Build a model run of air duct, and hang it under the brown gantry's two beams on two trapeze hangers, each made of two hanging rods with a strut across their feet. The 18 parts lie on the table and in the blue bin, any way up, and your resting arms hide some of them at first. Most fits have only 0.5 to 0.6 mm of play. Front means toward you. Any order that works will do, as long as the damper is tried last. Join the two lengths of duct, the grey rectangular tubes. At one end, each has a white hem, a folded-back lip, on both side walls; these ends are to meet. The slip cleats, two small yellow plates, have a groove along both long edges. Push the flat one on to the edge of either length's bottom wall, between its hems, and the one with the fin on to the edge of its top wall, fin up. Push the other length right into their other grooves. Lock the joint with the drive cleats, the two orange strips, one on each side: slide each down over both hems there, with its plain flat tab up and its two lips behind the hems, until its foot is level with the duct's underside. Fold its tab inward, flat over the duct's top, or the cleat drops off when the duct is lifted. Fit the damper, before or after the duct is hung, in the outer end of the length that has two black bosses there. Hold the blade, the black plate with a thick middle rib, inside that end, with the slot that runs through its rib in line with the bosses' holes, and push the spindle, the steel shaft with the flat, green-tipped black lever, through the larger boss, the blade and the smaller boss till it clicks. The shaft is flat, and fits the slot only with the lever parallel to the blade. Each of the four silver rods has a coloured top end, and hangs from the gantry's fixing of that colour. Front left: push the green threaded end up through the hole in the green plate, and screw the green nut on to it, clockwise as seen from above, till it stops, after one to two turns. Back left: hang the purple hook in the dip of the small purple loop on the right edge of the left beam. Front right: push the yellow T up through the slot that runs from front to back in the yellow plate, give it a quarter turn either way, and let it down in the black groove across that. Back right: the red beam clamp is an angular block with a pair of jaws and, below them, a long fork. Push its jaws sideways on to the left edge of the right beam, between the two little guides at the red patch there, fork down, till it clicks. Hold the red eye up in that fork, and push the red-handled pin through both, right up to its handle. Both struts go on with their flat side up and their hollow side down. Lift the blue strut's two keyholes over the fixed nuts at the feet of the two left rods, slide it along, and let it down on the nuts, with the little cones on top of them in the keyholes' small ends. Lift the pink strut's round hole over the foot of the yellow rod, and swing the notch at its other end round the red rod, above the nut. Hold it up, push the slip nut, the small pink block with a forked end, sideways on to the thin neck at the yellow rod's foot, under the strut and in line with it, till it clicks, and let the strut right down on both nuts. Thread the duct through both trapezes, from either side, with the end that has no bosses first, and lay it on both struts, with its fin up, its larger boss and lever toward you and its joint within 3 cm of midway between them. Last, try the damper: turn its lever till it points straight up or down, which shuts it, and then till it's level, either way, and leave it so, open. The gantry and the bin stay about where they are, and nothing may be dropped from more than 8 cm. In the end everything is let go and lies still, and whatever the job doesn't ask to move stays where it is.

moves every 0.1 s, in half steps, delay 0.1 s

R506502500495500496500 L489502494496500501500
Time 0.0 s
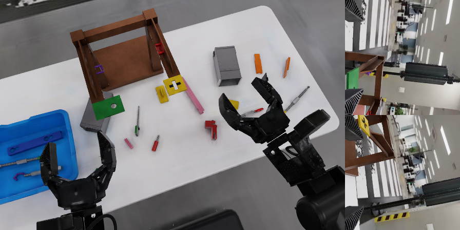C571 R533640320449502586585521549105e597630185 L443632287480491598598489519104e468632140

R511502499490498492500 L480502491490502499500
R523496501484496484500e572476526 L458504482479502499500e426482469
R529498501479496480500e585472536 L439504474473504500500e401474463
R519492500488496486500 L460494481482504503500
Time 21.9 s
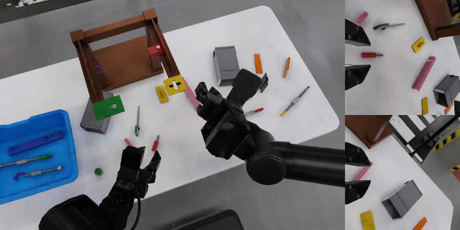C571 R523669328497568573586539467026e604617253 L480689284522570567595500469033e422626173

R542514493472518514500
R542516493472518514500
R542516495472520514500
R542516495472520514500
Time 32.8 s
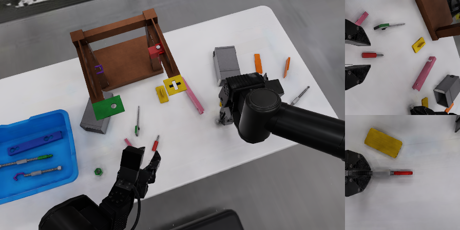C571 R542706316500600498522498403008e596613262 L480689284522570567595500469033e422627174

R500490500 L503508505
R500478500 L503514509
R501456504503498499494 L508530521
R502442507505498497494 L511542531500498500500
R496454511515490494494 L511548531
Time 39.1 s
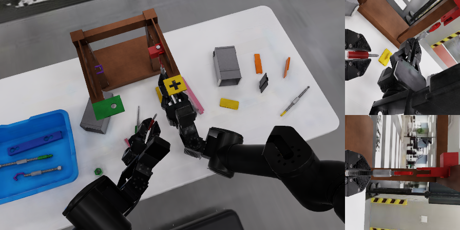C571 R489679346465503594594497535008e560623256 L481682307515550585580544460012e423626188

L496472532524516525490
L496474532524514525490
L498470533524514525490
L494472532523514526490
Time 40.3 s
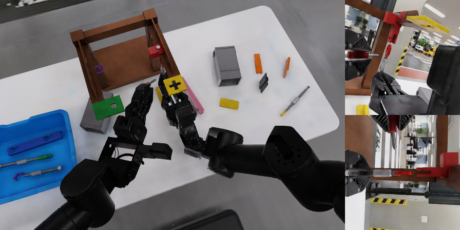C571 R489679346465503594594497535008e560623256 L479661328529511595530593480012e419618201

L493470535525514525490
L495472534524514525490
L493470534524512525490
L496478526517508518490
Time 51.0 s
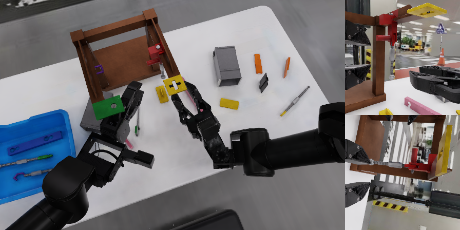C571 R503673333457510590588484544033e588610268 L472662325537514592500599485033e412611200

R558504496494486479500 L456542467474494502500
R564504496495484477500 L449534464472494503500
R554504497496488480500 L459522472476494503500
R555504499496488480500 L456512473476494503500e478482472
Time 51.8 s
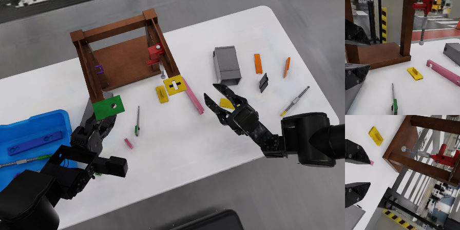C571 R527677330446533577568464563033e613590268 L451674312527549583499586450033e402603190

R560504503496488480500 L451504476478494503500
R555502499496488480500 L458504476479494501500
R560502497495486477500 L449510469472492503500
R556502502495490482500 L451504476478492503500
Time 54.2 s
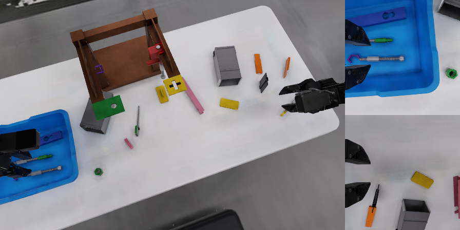C571 R587685326473591530475463589033e636569251 L389685274501600497518496402033e397590196

R532500517493482470500 L486504491494498500500
R532502517493480470500 L496502499
R532502517494480468500e481504525
R533502515494480468500e479506525
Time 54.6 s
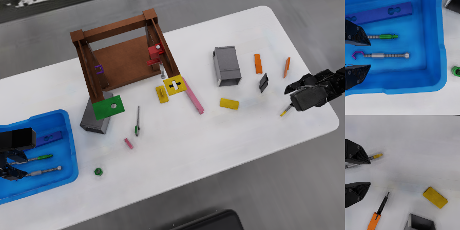C571 R594685328490597522455476586033e632568256 L387686272501600493519493402033e398590198

R527502515492482472500
R525502513494482475500
R520502511497488482500
R517502506496492486500
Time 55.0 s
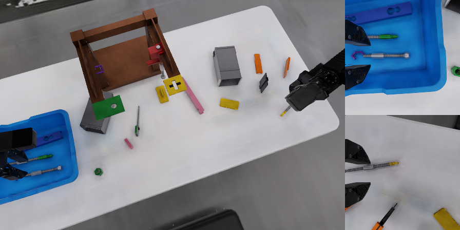C571 R599686330507598517440490580033e627569262 L387686273501600493519493402033e398590198

R517500506496492486500
R516500509496490486500
R516502508496490486500
R511500506499494491500
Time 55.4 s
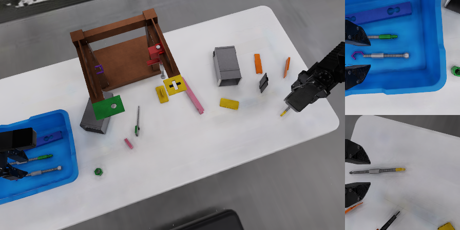C571 R603686331516598515434499575033e624568265 L387686273501600493519493402033e398590198

R509500505499496491500
R513500506497494489500
R507500504498496493500
R506500502
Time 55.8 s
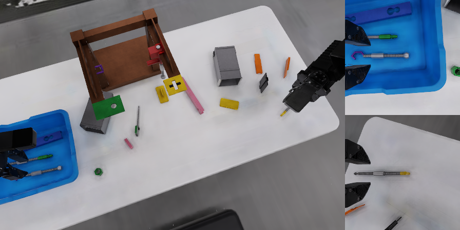C571 R604686332522597514431505572033e622568267 L387686273501600493519493402033e398590198

hold
hold
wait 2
L501508498
L501518498
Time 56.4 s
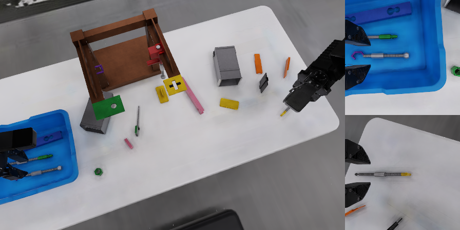C571 R605687332523596514431506572033e622568267 L387686273501600493519493402033e398590198

L499540496
L498556493498502499500
L499540491
L496534492
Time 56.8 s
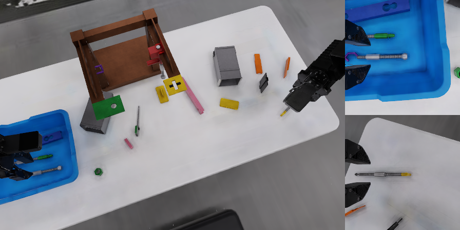C571 R605687332523596514431506572033e622568267 L388693273502600493518492402033e400593200

L497536497
L498536493
L498524493
L497520495
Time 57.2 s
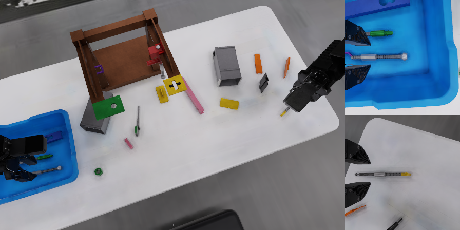C571 R605686332523596514431506572033e622568267 L387699272502600492518492402033e402596202

L499520496
L500520494
L497516495
L499516496
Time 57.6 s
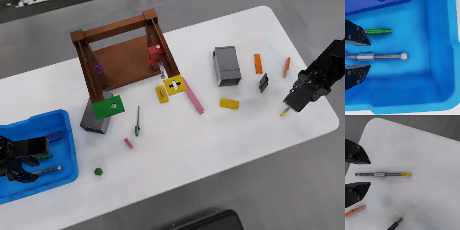C571 R605686332523596514431506572033e622568267 L387702272502600492518492402033e403597203

L499516496
L499516496
L499510496499500502467
L499504496499500502467
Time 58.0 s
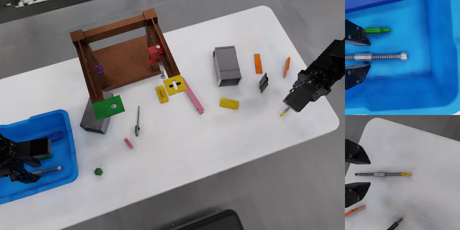C571 R605686332523596514431506572033e622568267 L387705272501600492518492402028e404598204

L499502497498500499478
L497502497498500499488
L497502497500500500488
L497502497500500500489
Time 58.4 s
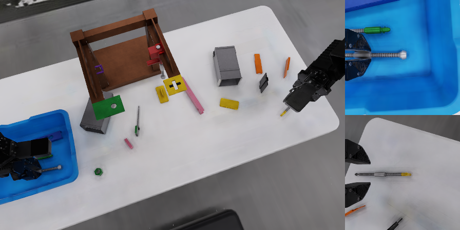C571 R605686332523596514431506572033e622568267 L387705272502600492518492402012e404598204

L497502497
hold
hold
hold
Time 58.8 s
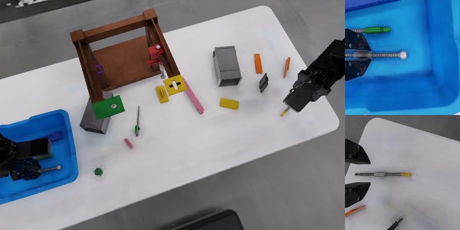C571 R605686332523596514431506572033e622568267 L387705272502600492518492402012e404598204

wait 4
L501492498
L501480498
L502456501
L502434507
L503422511
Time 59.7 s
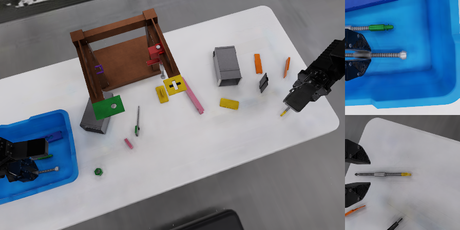C571 R605686332523596514431506572033e622568267 L387700270501600491518491402013e402596202

L505420510
L505420510504502501490
L507422511
L516440516508508509490
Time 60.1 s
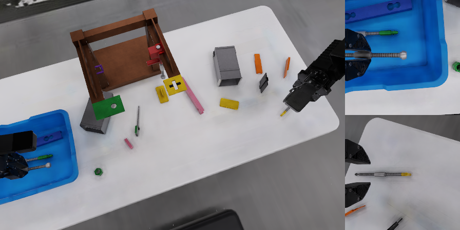C571 R605686332523596514431506572033e622568267 L387684271501600491518491402013e397590197

L524456523511514516490
L540476526514520521490
L544486527517522525490
L549492524517524525490
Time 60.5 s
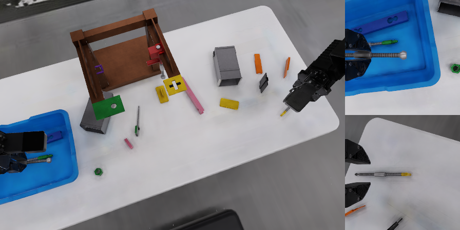C571 R605686332523596514431506572033e622568267 L391677275486599501509502400013e395587194

L549496523517524525490
L549496523517524526490
L552496521515522526490
L552498521515522524490
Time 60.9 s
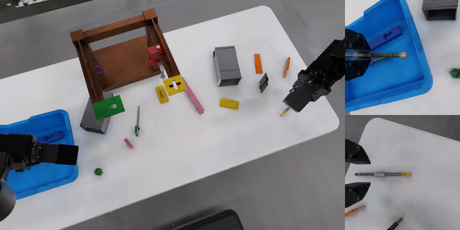C571 R605686332523596514431506572033e622568267 L399675281467593517491515402013e396589193

L550498521515522524490e515530507
L549498518515522526490e516534509
L551500519513522523490
L549500518513522523490
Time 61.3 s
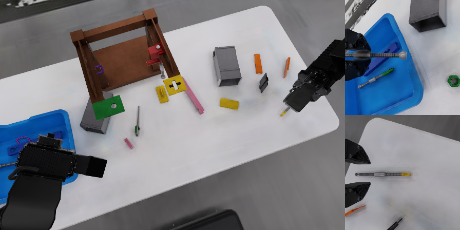C571 R605686332523596514431506572033e622568267 L408673286453581535471523407013e399595196

L546498521515522526490
L546500519515522526490
L542500518515520526490
L541500518514520528490
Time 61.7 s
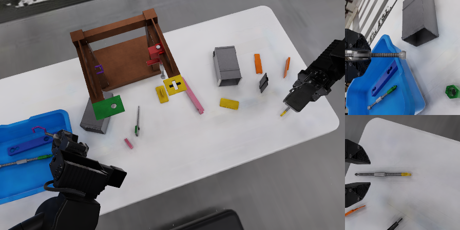C571 R605686332523596514431506572033e622568267 L418671292446566553452527417013e403600200

L542500520514522528490
L540500519515520526490
L538500519515520526490
L539500521514520528490
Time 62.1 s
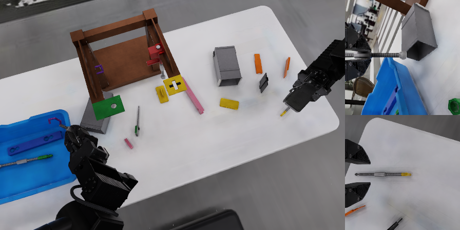C571 R605686332523596514431506572033e622568267 L427670296444547569434525429013e408605203

L539498521516520528490e530532506
L539496521517520526490e528532503
L537500521515520526490
L541496524516520528490
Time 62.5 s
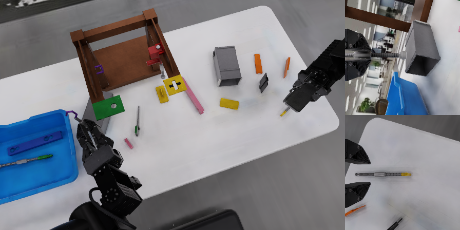C571 R605686332523596514431506572033e622568267 L435668301448526582420518443013e414611206

L539498523516520528490
L539496528515518526490
L540494532513518525490
L545488542509514518490
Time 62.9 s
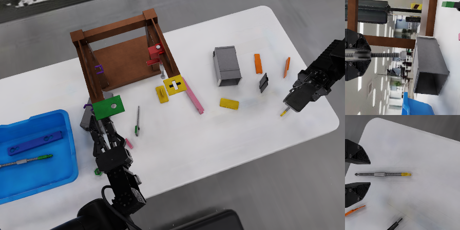C571 R605686332523596514431506572033e622568267 L445666307458507591410507458013e421615209

L543486550506508513490
L529484539506506508490
L524482542e521506513
L531480552
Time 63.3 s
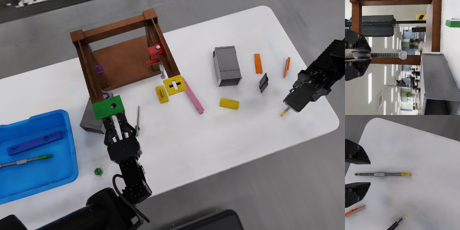C571 R605686332523596514431506572033e622568267 L452665315464500593407501464013e427617214

L539476555
L533476555
L531474561501498498490
L534472562499496497490
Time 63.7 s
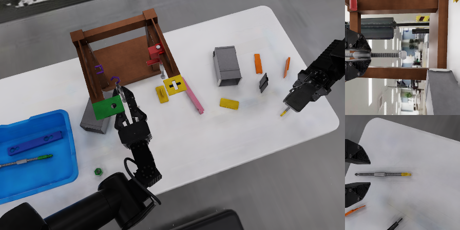C571 R605686332523596514431506572033e622568267 L460661325464500593407502464013e433617218

L522480541
L522478543
L521478551
L518476542
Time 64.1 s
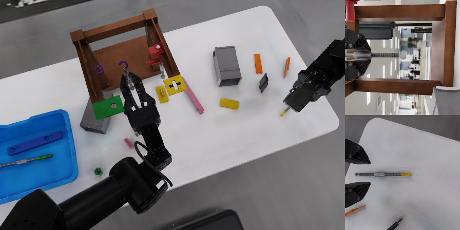C571 R605686332523596514431506572033e622568267 L466658335462502593407502462013e439616223

L485488506e490504491
L467496485503502503490e468506477
L466502481
L478500484501502503490
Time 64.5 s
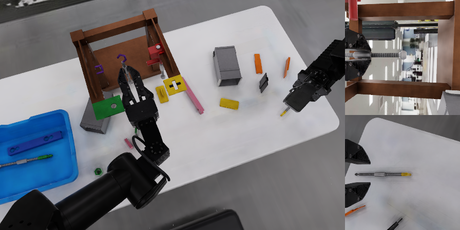C571 R605686332523596514431506572033e622568267 L463655336463499593407502463013e438616223

L487498489
L486498491501502503490
L490496492
L488498492
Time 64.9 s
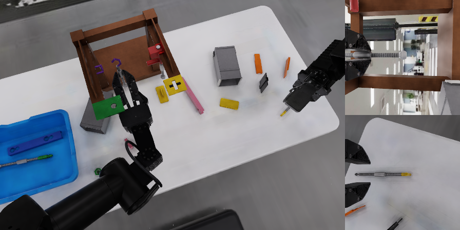C571 R605686332523596514431506572033e622568267 L460656333464498593407500464013e434616221

L490496492502502501490
L488498492
L489498494501502503490
L497498497
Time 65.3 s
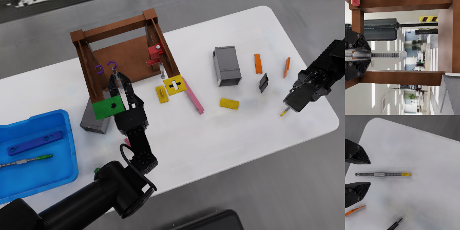C571 R605686332523596514431506572033e622568267 L457656332465497594406500465013e432616219

hold
L501498503
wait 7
L494498498
L489498496
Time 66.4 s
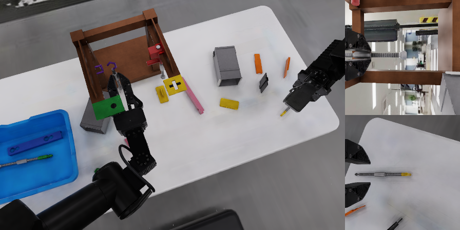C571 R605686332523596514431506572033e622568267 L457656331466497594406499466013e431616219

L485498495501498498490
L490500497
L491500495
L485502493
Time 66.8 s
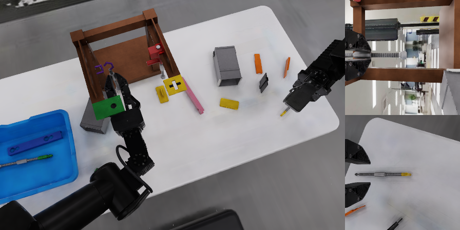C571 R605686332523596514431506572033e622568267 L455655331465497594406500465013e430615218

L484502492
L487502494
L491504495
L489506494
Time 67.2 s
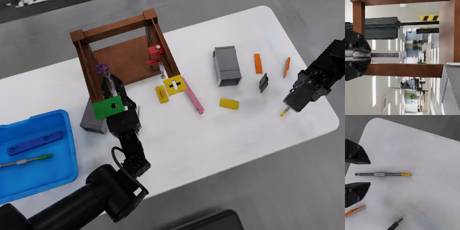C571 R605686332523596514431506572033e622568267 L452655330465497594406500465013e429615217

L493512496
L497516497
L501516498
L501514498
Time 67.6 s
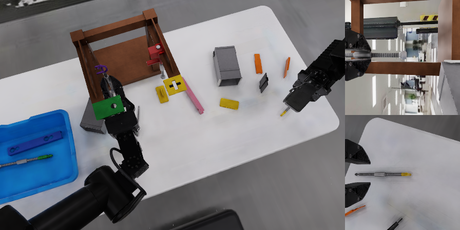C571 R605686332523596514431506572033e622568267 L451657330465497594406500465013e429616217

L499514497
L499512497
L499508497
L501504498
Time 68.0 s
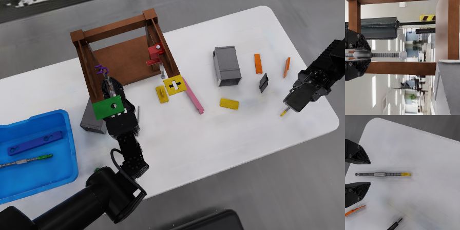C571 R605686332523596514431506572033e622568267 L451659330465497594406500465013e430617217

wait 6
L500500500
L499498502
L499498502500500500514
L500498500502500501512
L500498500502500501509
hold
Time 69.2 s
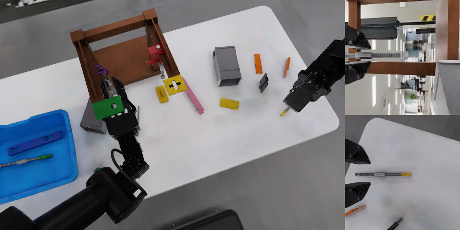C571 R605686332523596514431506572033e622568267 L451659329465496594406500465022e430617217

hold
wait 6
R500508500 L505500491
R501518503 L508500482
R506540502 L515504461
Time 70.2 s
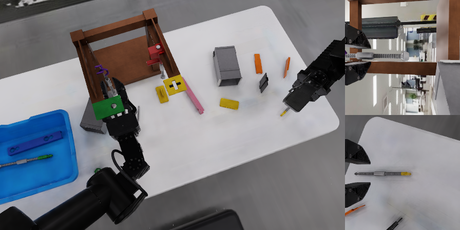C571 R605687333522596514431506572033e621569268 L452658328465496593406501465023e430617216

R510556503 L520506446498500499500
R512560502500500500500 L507514447492494491505
R514558502 L489516456490490484505
R512546502 L466516468489486477500
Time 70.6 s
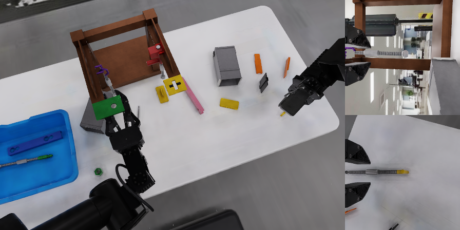C571 R606698334522597515431505572033e617574271 L453660319461500592408503462025e426617213

R510536503 L454518474484482472500
R508526502 L449514475485480470500
R506520500 L453512476487482470500
R504510501 L451514476486482472500
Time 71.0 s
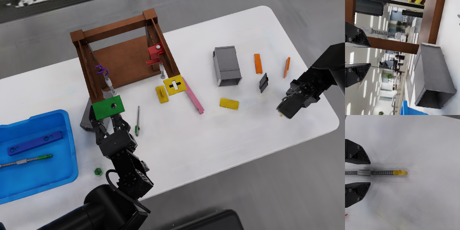C571 R608705335522596514431505572033e613578272 L443664313451519585416516448027e421615209

L451516476484480472500
L452514478484480472500e475494473
L452512478486480472500e476494471
R498502499500500500468 L451514476487480470500
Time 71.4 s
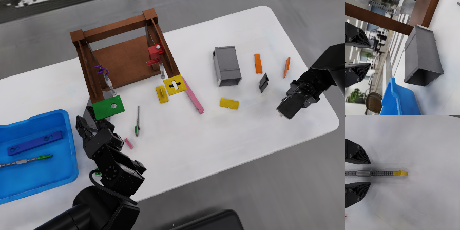C571 R608705335522596514431505572033e612579273 L433668307445539574429525434027e415613204

R498502499500500500468 L452514478487482470500
R500500500500500500478 L452512480486482472500
R503500499500500500489 L452510478486482472500
R503500499500500500489 L452510480488480473500
